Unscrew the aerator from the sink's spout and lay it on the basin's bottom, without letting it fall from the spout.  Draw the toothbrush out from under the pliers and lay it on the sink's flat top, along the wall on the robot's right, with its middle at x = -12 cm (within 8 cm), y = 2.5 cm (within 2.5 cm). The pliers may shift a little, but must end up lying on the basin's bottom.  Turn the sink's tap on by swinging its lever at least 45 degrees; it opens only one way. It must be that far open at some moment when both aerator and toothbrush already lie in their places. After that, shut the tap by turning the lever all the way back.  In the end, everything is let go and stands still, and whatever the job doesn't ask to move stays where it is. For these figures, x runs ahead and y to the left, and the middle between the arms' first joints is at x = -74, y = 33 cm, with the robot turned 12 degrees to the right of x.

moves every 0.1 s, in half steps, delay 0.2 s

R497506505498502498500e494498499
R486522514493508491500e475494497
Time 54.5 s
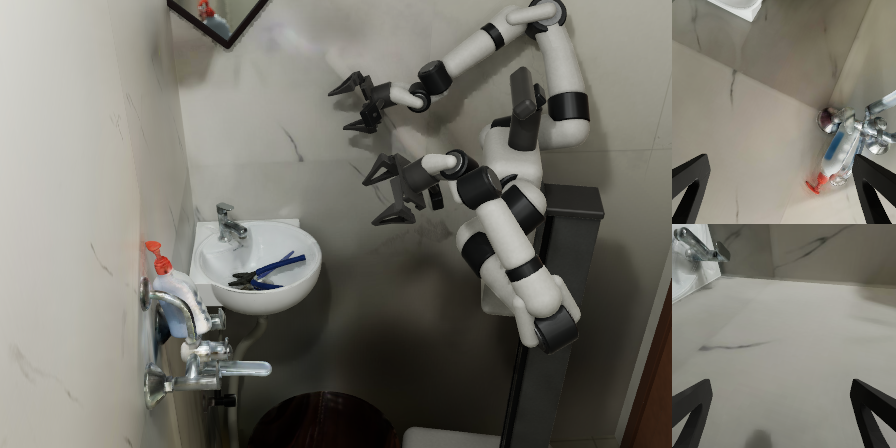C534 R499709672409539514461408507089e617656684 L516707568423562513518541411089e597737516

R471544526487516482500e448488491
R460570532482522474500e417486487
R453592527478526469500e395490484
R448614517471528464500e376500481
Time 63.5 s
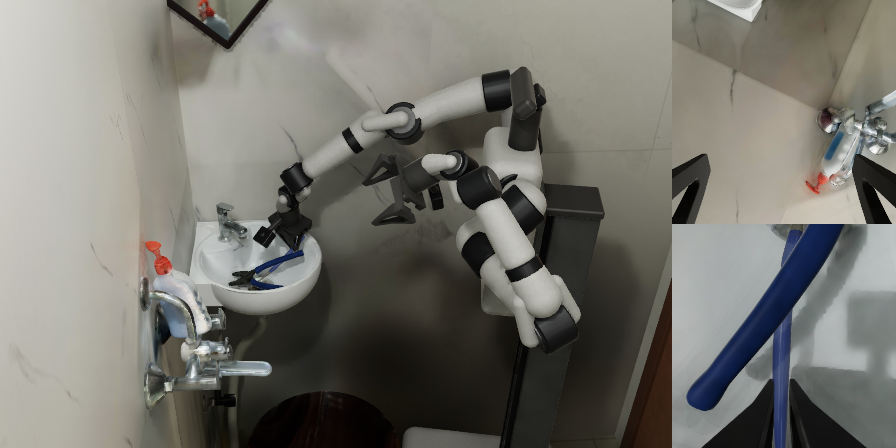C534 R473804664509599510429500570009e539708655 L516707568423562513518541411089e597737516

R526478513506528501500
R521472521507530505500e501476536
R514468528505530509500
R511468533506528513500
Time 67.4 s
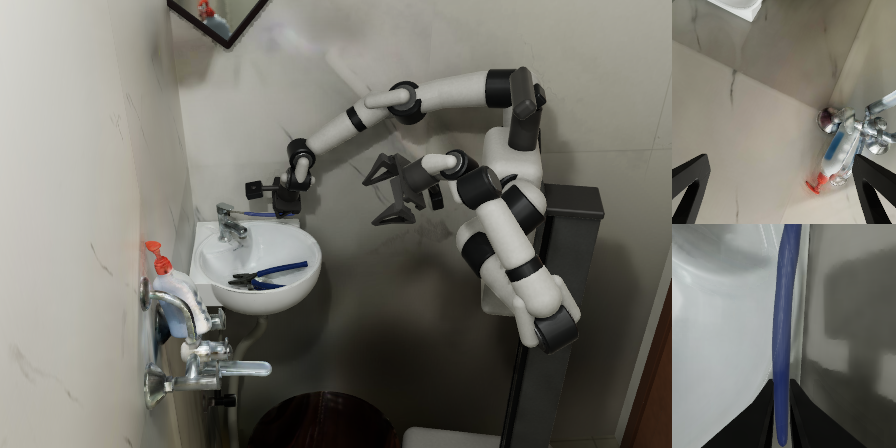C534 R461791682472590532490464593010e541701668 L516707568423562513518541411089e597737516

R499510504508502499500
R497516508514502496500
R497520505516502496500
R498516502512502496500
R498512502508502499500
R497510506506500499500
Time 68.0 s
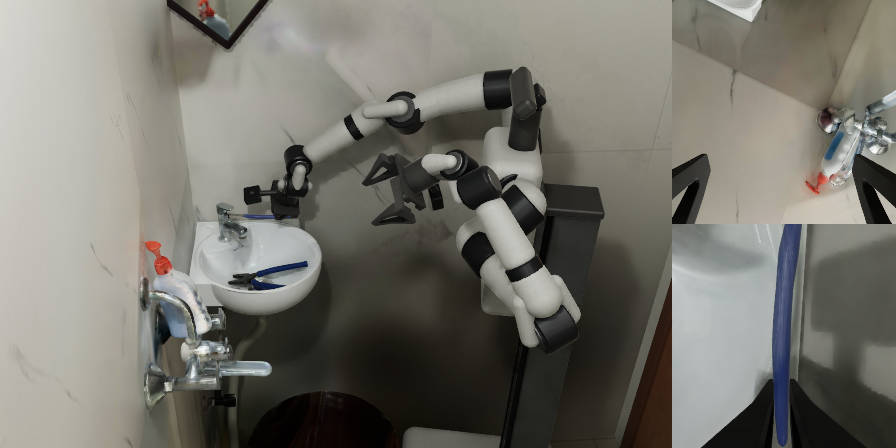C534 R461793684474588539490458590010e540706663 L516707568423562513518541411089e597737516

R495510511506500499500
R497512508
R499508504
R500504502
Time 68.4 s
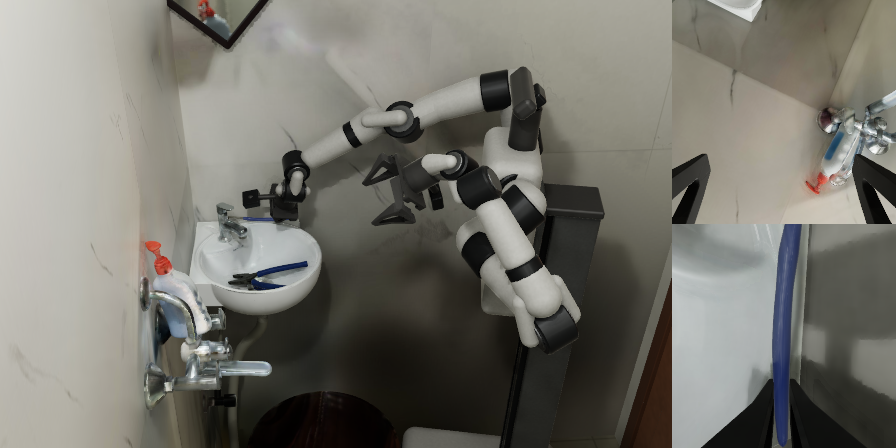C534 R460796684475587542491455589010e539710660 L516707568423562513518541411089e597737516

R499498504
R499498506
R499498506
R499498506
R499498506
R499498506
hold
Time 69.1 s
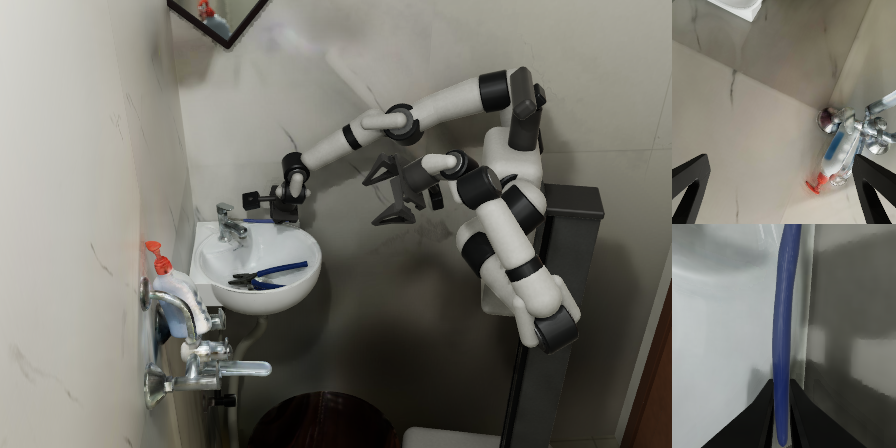C534 R460796684475587542491455589010e539711659 L516707568423562513518541411089e597737516

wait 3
R500500502
R499500506
R499500504
hold
hold
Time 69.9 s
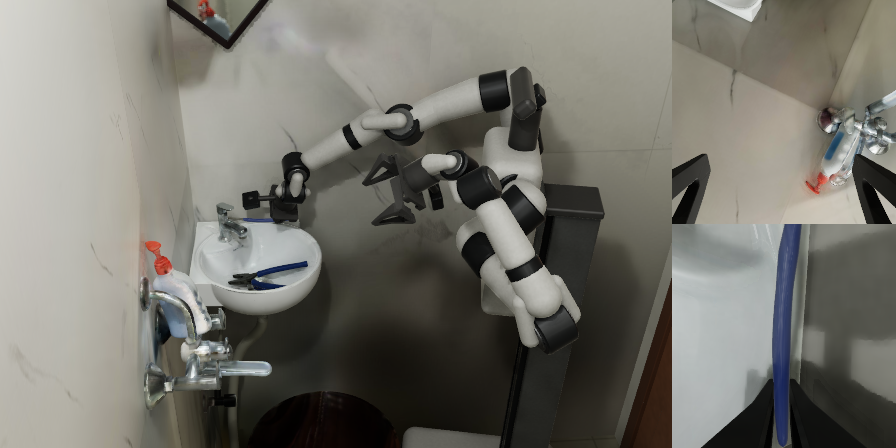C534 R460796685475587542491454589010e539711659 L516707568423562513518541411089e597737516

hold
R502500500502500500514
R502500500502500500511
R500500500500500500508
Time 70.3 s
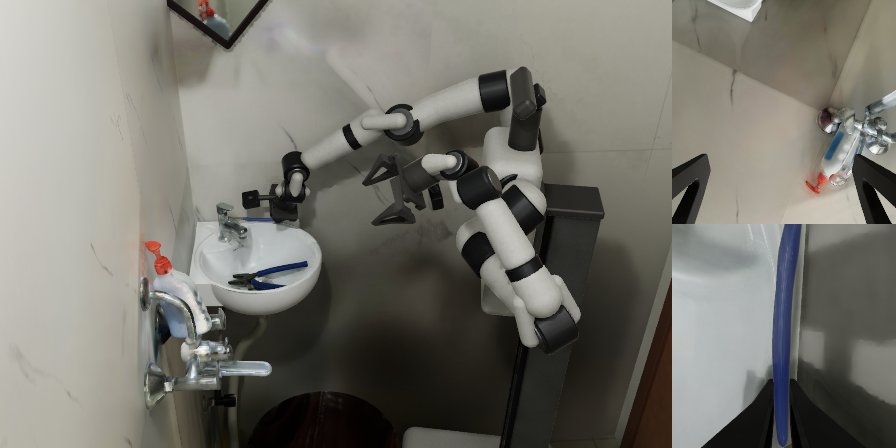C534 R460796686475587542491454589011e539711659 L516707568423562513518541411089e597737516

hold
hold
hold
R508482485490498501500
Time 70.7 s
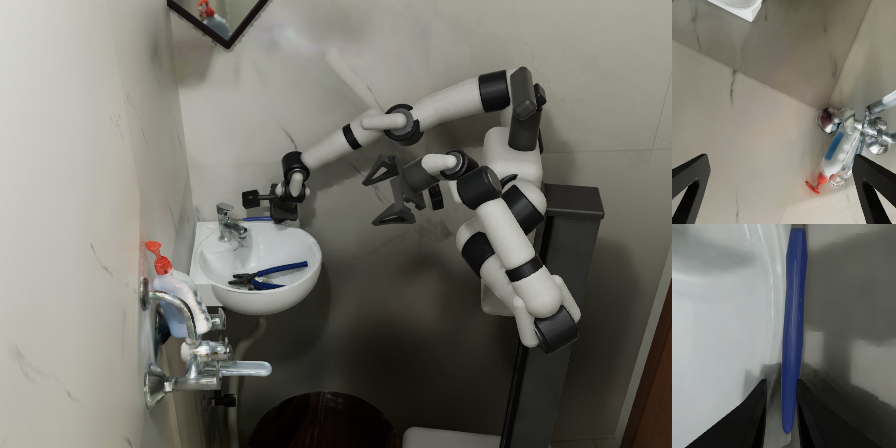C534 R460796686475587543491454588019e539710660 L516707568423562513518541411089e597737516

R516462472480494505500
R517432461475490509500
R505400475476490515500
R498382472478488519500e548396558
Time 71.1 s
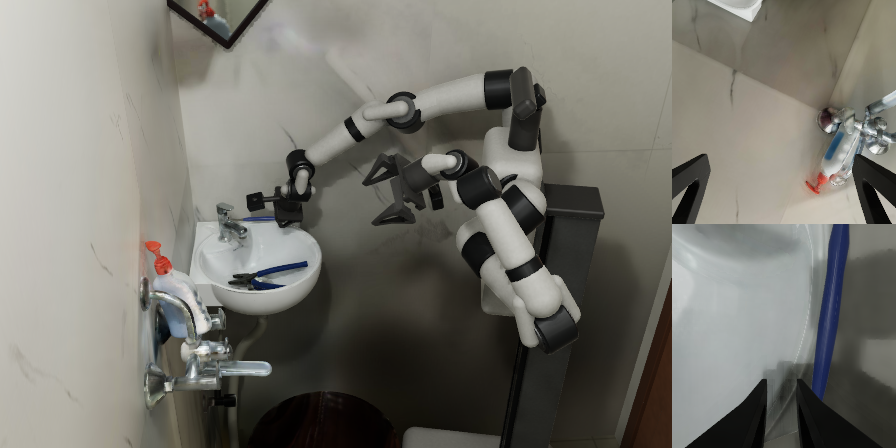C534 R464794680474591534486462591019e541703664 L516707568423562513518541411089e597737516

R501382464481486521500e553406551
R504384471489488522500
R506382483495492521500
R503378477495494523500
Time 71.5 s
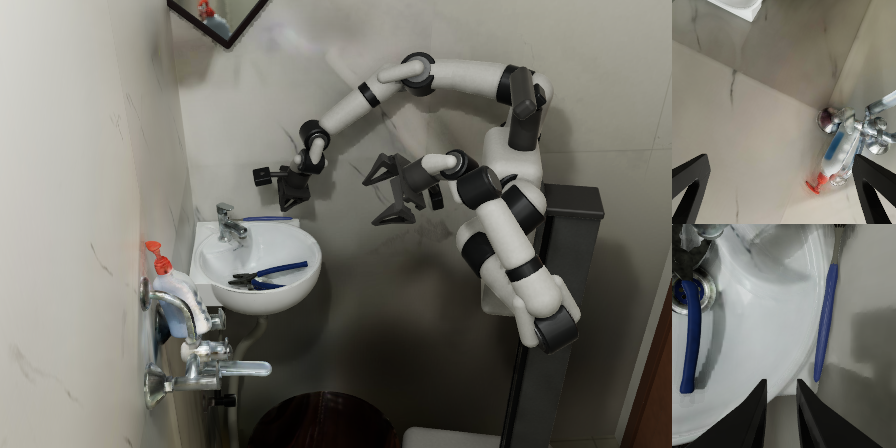C534 R465775671462591517480474595019e549684673 L516707568423562513518541411089e597737516

R504376473495494523500
R505372477495496523500
R503368477495496525500
R502388484497498521500
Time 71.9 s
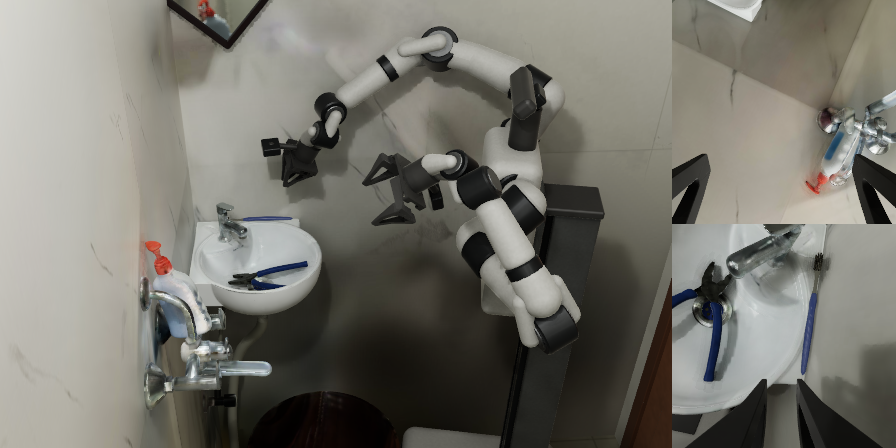C534 R467754667450586512479475594019e560670676 L516707568423562513518541411089e597737516

R500412488498498516500
R503428490498500514500
R505432489498500512500
R501450492499500510500
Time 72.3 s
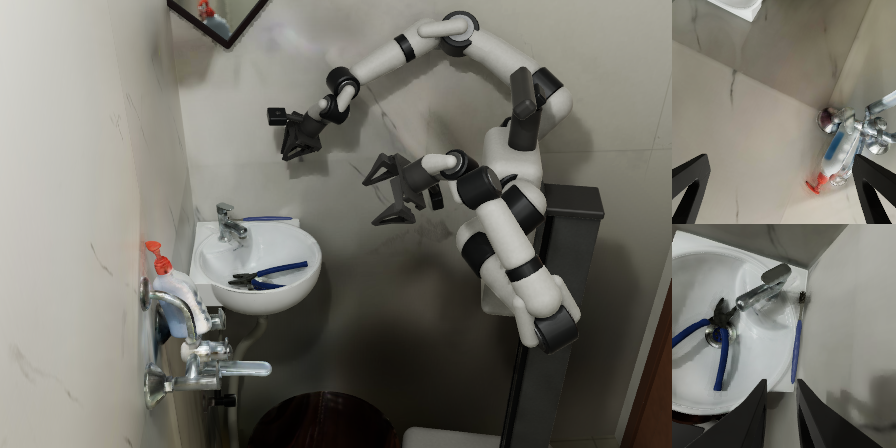C534 R468735665440580509480474594019e569662676 L516707568423562513518541411089e597737516

R499474496
R501494496
R500496498
R500496498
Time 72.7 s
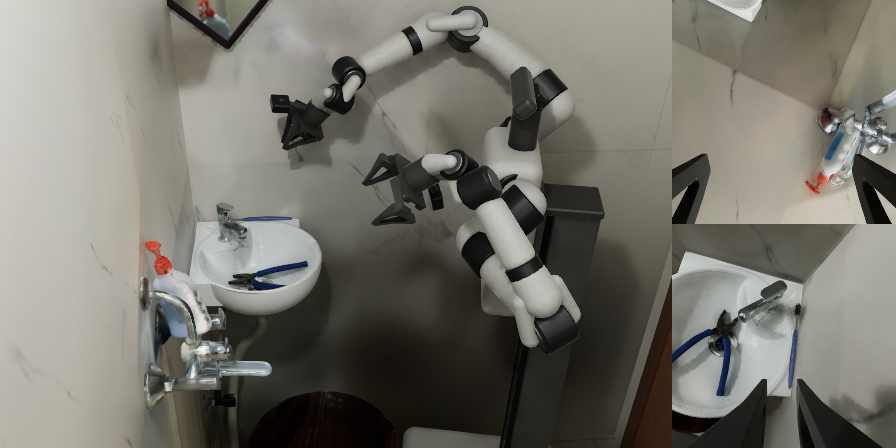C534 R468728663437577509481473594019e573660676 L516707568423562513518541411089e597737516

R500496498
R500496498
R500496498
R500496498
R500496498
R500496498
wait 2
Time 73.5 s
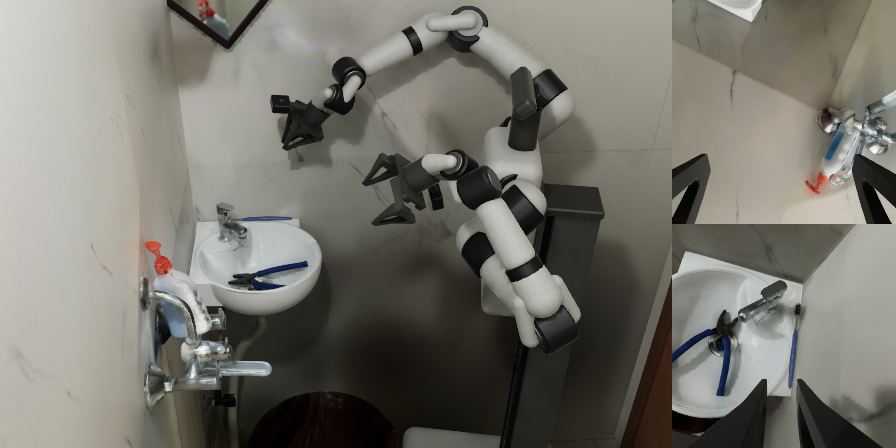C534 R468728663436577509481473594019e573660676 L516707568423562513518541411089e597737516

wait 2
L498500500e500500500
L494502499506500499500e500504500
L489502495514498496500e500508502
L483502494522498495500e500512502
L477500491530496496500e501516504
L470502488536496495500e501520504
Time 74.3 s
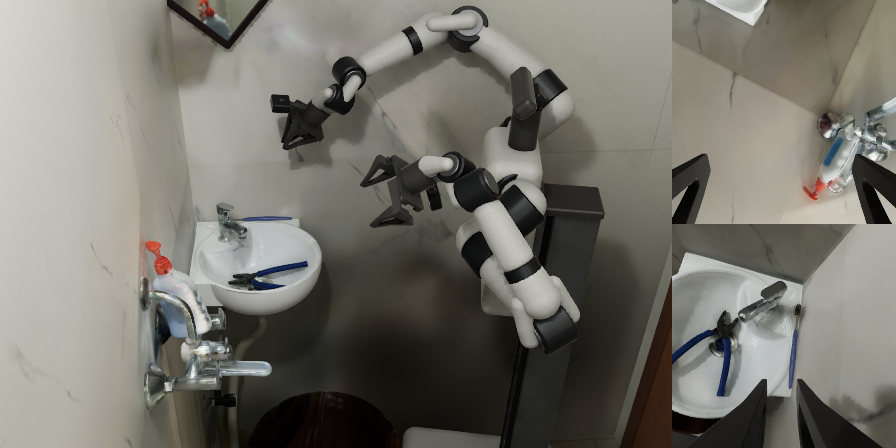C534 R468727663436577509481473594019e573660676 L515708567424563515519544412089e597738516

L463502483540494495500e501522506
L457502480546492496500e499526506
L452502474550490495500e499530508
L450506471554490495500e497534510
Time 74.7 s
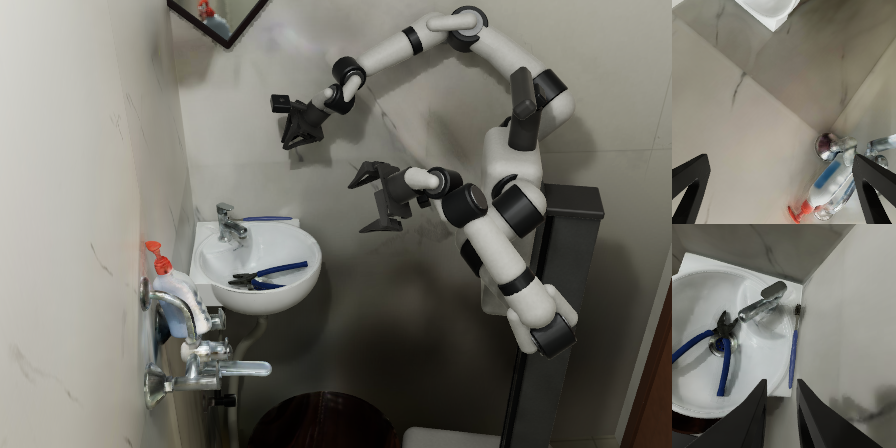C534 R468727663436577509481473594019e573660676 L508709566427561530524564427089e597742516

L443508469558488494500e496536513
L439512464562484494500e494540515
L434518463562484496500e492542517
L432524461564482495500e491544519
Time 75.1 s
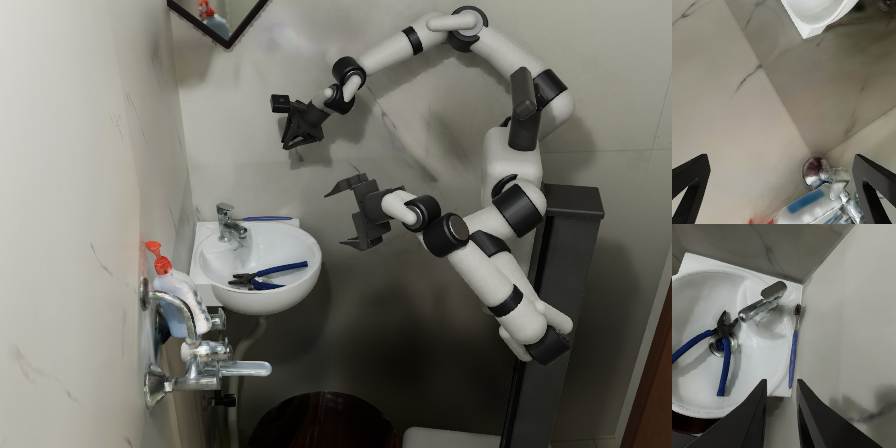C534 R468727663436577509481473594019e573660676 L498712561427551546533585458089e596748518

L430532461566480493500e489544524
L428542463565480491500e485546526
L427552470563478491500e484546530
L426562478563476489500e482546533
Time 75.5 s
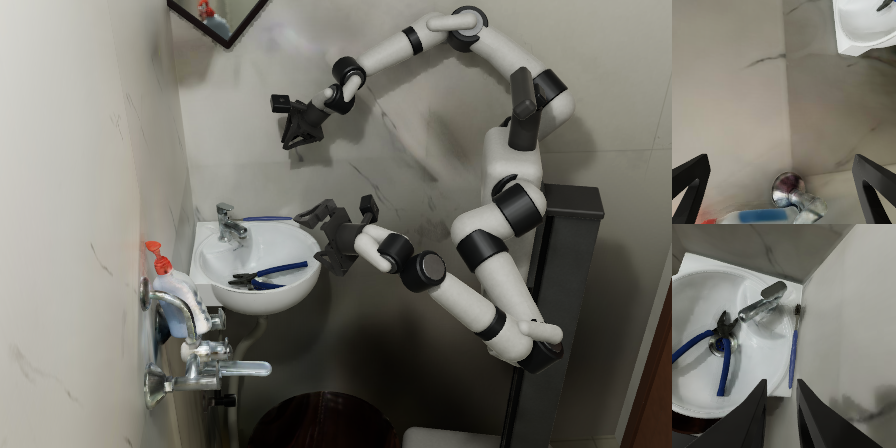C534 R468727663436577509481473595019e573660676 L484719555424533556541591503089e594757522

L428570490561478488500e479546537
L432578503556480484500e475546540
L434582517554478483500e474544544
L440584536550480481500e474540546
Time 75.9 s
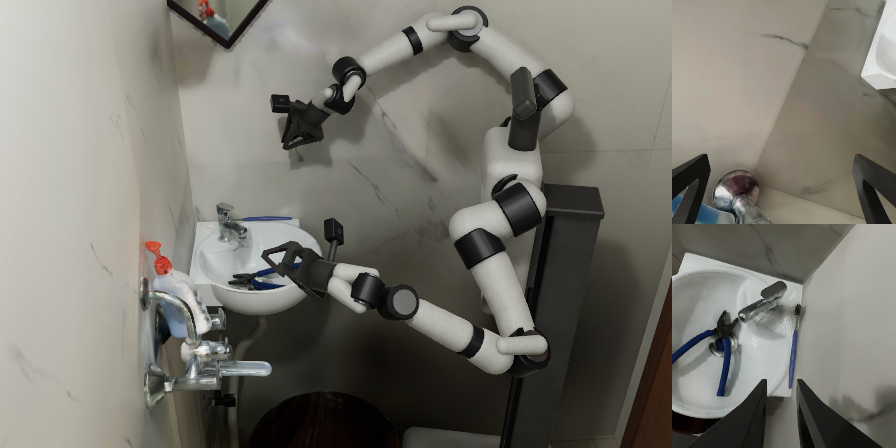C534 R468727663436577509481473595019e573660676 L469733553418517555547576546089e590766529

L447586554548482479500e472538548
L453582569541484478500e471534550
L461576586537486477500e469530551
L469568601533490477500e469526553
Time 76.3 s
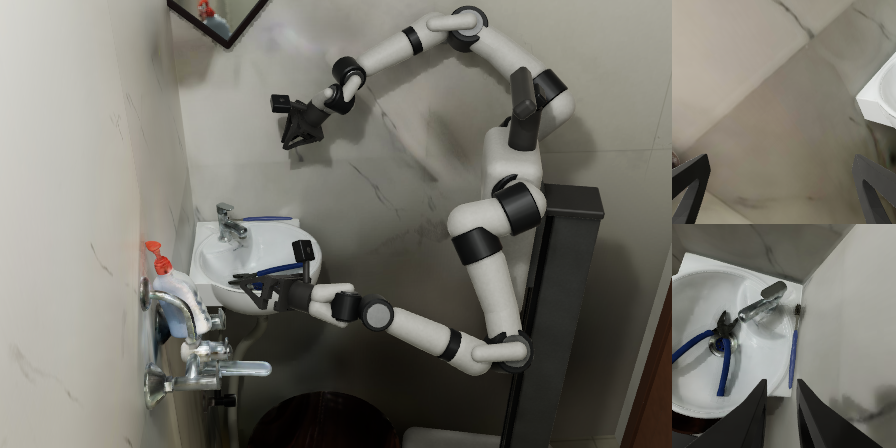C534 R468727663436577509481473595019e573660676 L459750561414512550549551571089e586773536

L479558610527492478500e469524553
L488550617523496479500e471520552
L498538621519498479500e471516552
L507528622514500482500e473512550
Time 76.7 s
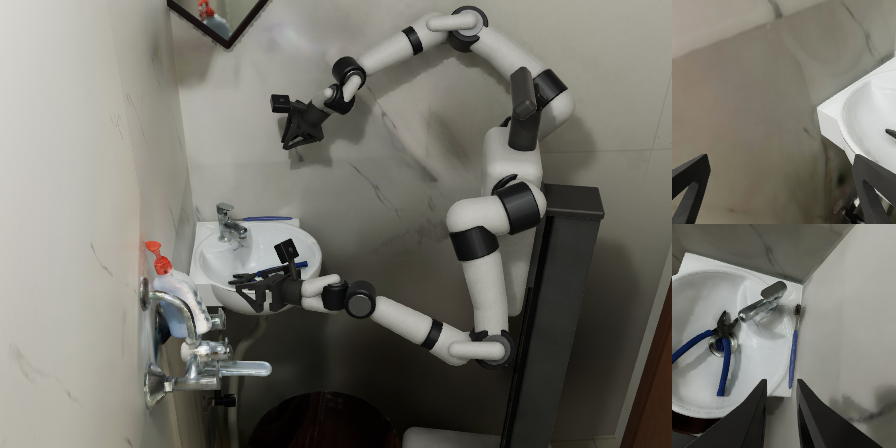C534 R468727663436577509481473595019e573660676 L453767585414517548551521584089e579778548

L515518621510500485500e474510548
L520510614508502485500e476506546
L523504608506504487500e478504543
L523496596503504490500e479502539
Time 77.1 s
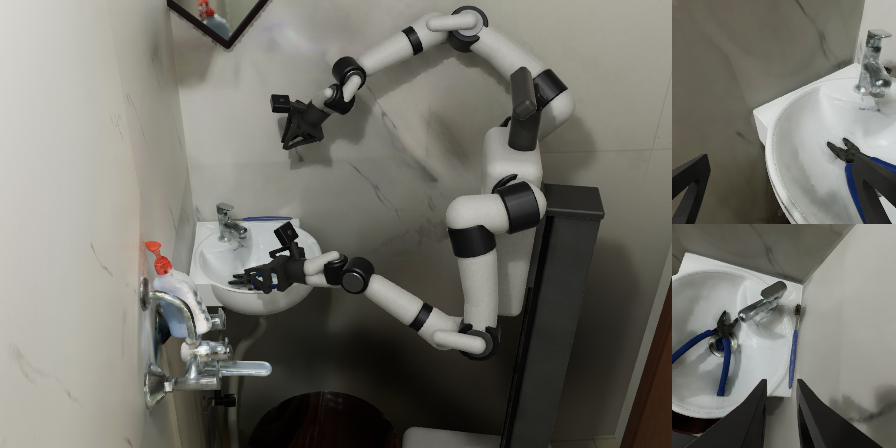C534 R468727663436577509481473595019e573660676 L456773610417523551554506584089e575781557

L526492587501504492500e481500535
L526490573499502494500e484500530
L523490562499502496500e487500526
L518492546499502496500e491500519
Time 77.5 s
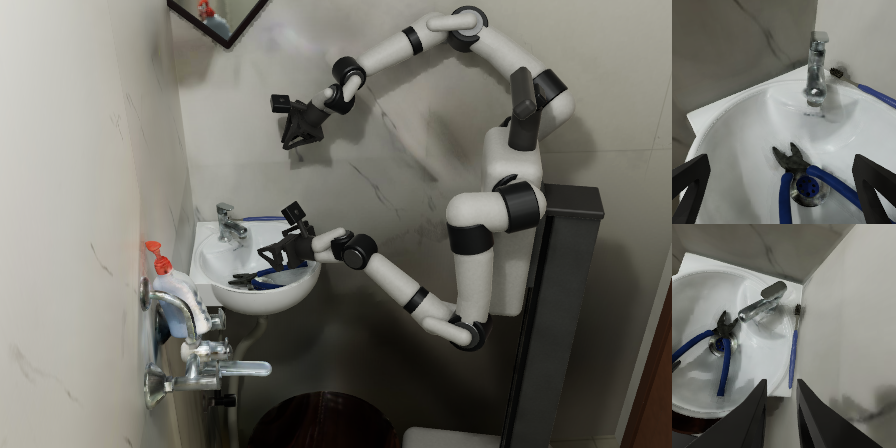C534 R468727663436577509481473595019e573660676 L462773630422528555558500582089e571781564

L513494533e492498515
L506496517498500498500e495500509
L503498506e499500504
hold
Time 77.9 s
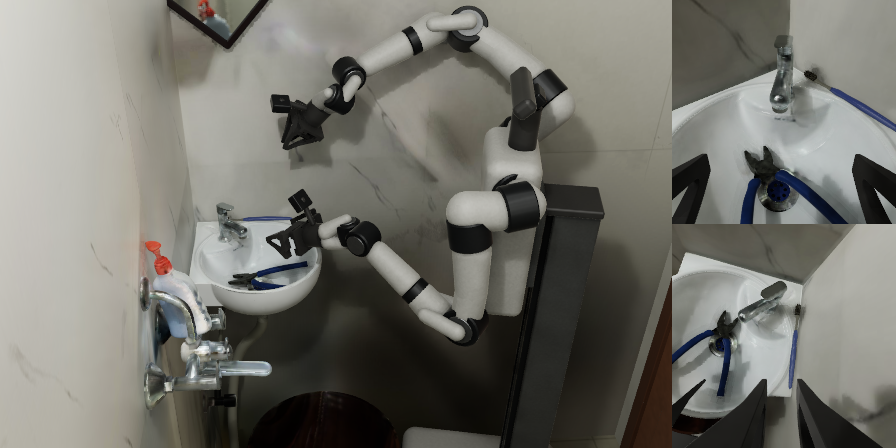C534 R468727663436577509481473595019e573660676 L466772639423530557559499581089e569781568

hold
hold
hold
L486520518501490506460
L473540536503480508460
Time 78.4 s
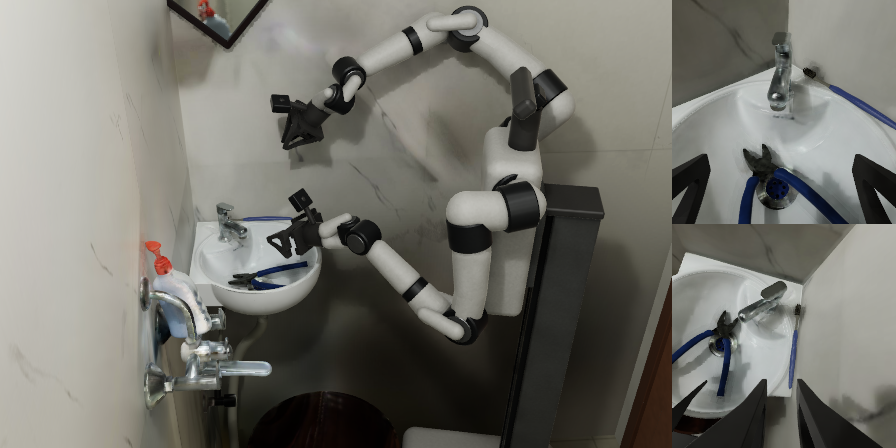C534 R468727663436577509481473595019e573660676 L466772639424531556559499581089e569781569

L471550542505476507467
L467546537505474507487
L461544538503472510500e515504597
L474530528503480506500e520502588
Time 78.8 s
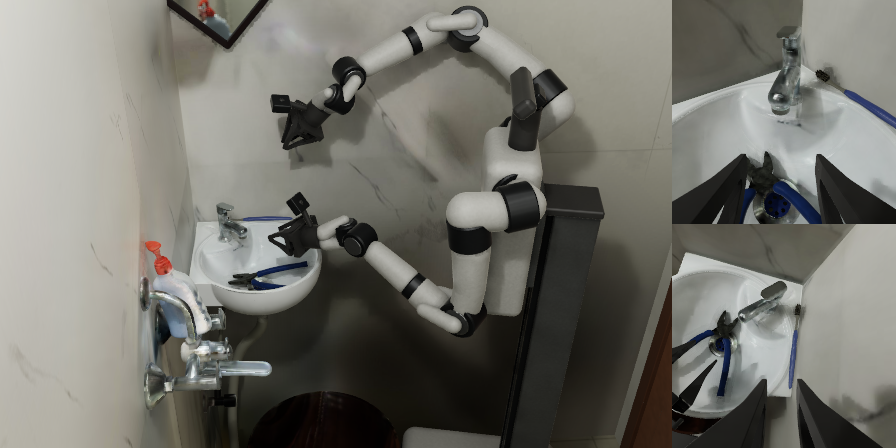C534 R468727663436577509481473595019e573660676 L461779645415527546548501588042e570782577

L476526528506480503500
L463524525507476505500
L455530526505472503500
L452514517503474506500
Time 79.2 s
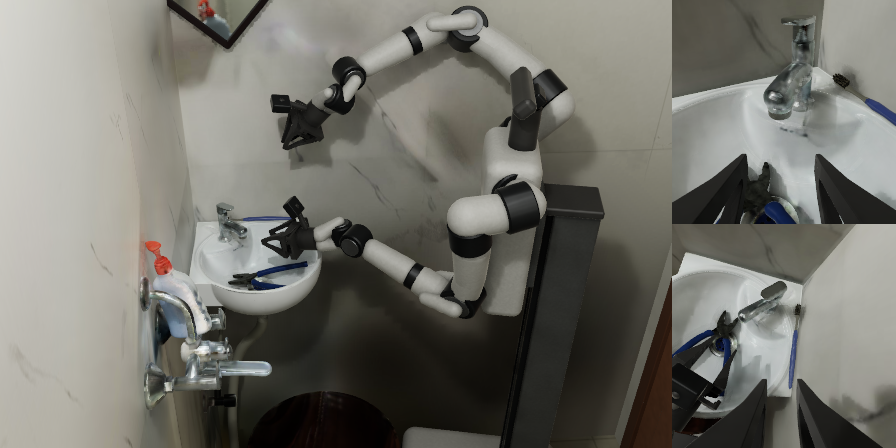C534 R468727663436577509481473595019e573660676 L456785650409522535536502593042e572782590

L465498509503482504500e491476566
L470492504502488502500e498478563
L473498506504490499500
L475506509502492500500
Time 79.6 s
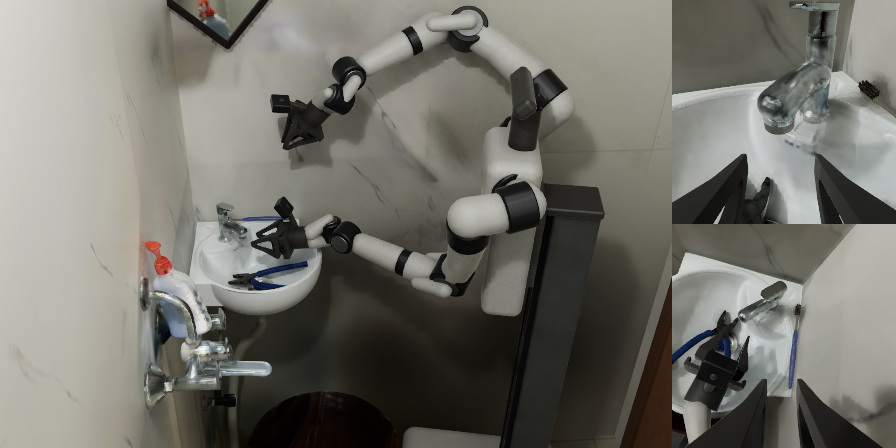C534 R468727663436577509481473595019e573660676 L447789654404520518519502598042e566777604

L476500505502492500500
L477494497502492502500e490478532
L484494498500494502500e496482529
L488500504502496500500
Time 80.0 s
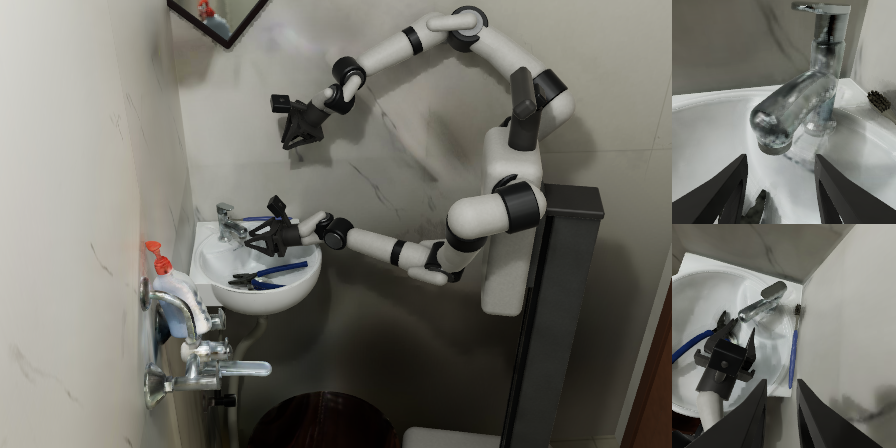C534 R468727663436577509481473595019e573660676 L443790656403521515515501599042e564773610

L490508503502496498500
L485506496
L486494498500494502500
L492494497
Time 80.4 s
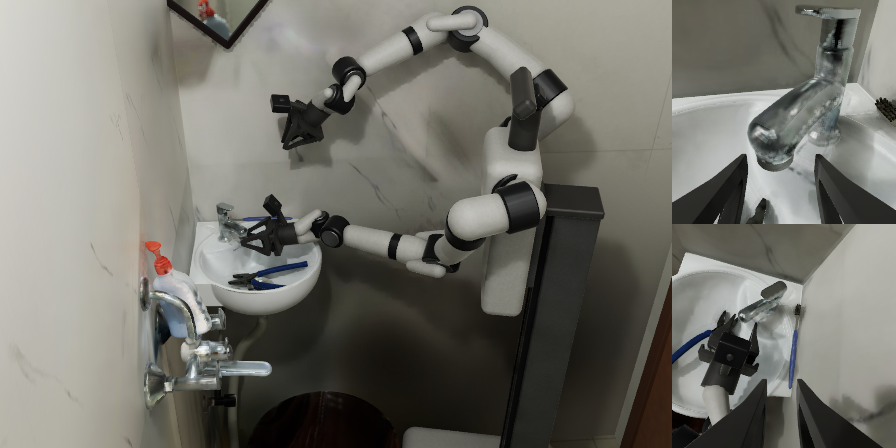C534 R468727663436577509481473595019e573660676 L440790656403521511512501599042e562770614

L497498496
L499502494
L499502494
L499502494
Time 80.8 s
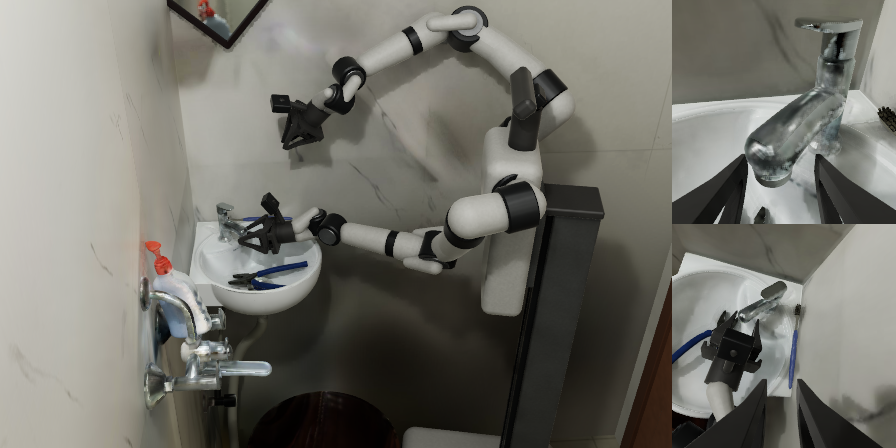C534 R468727663436577509481473595019e573660676 L439789657402520510510501600042e560768615

L499502494
L497502494
L499502494
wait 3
L502502498500500500491
L501504496500500500491
L501504496500500500495
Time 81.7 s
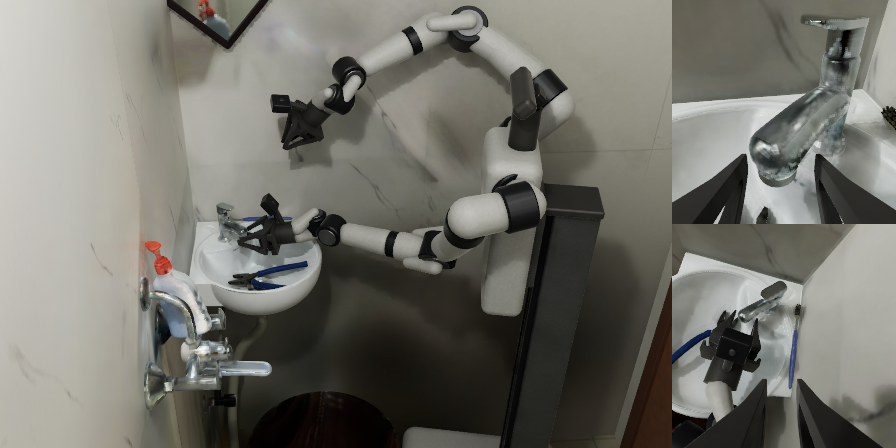C534 R468727663436577509481473595019e573660676 L438790656402520509509501600042e560768615

L502504500
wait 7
L502506500
L502510500
L502508500
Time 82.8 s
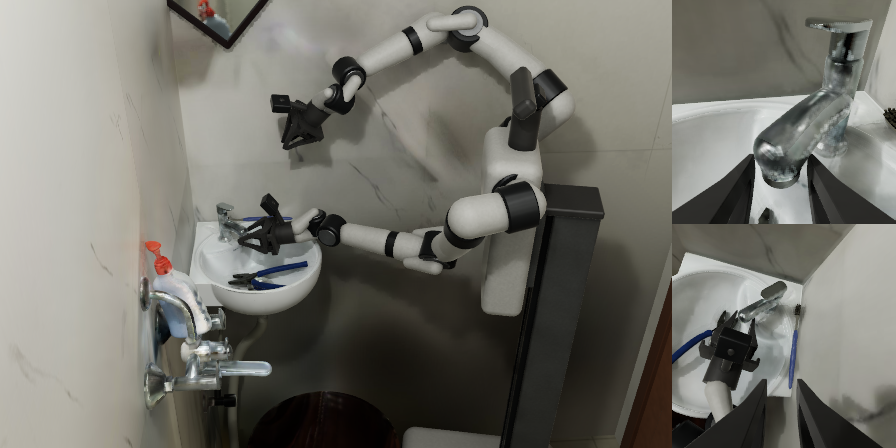C534 R468727663436577509481473595019e573660676 L438789656402519509509501600032e560768615

L502506502
L502506500
L502504500
hold
hold
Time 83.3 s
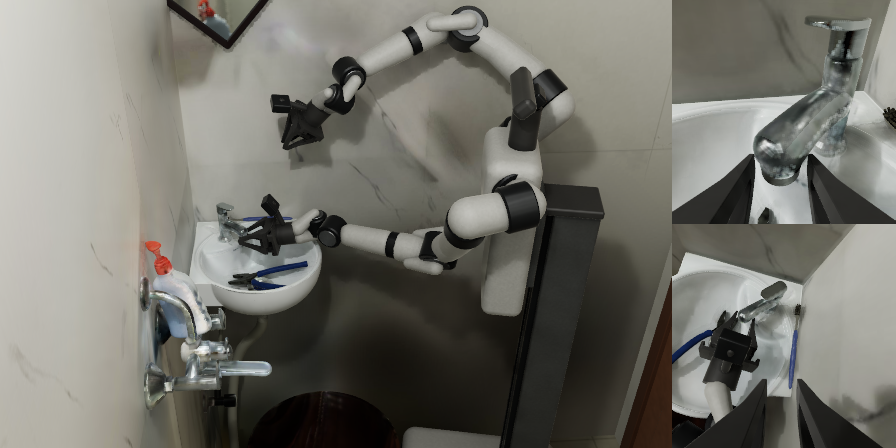C534 R468727663436577509481473595019e573660676 L439790656402519509509501600032e560768615

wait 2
L500504500
L500506502
L500502502500500500468
L498502500500500500468
